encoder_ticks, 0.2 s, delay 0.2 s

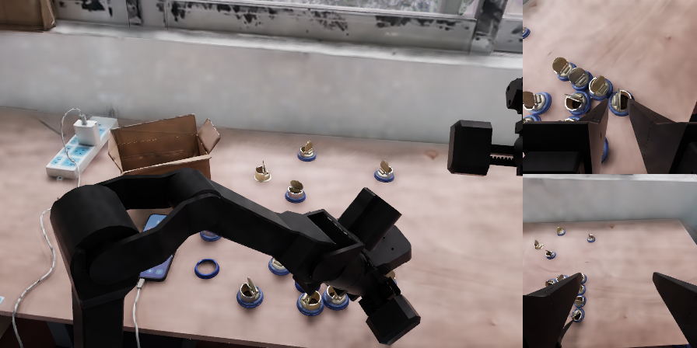R joints 0 69 75 -45 0 -1, 350 -230 279, 77 0 -64, 0 -100 1, 85. L joints -48 101 56 -2 -3 12, 310 -96 54, 49 -47 -73, -80 -58 -17, 22. Camera -197 -1 623, 79 14 -59, 18 -98 0
2043,2838,2900,1532,2045,2042,85,1507,3201,2686,2026,2017,2179,22

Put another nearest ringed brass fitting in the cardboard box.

2043,2838,2900,1532,2045,2042,85,1509,3231,2700,2043,2021,2181,21
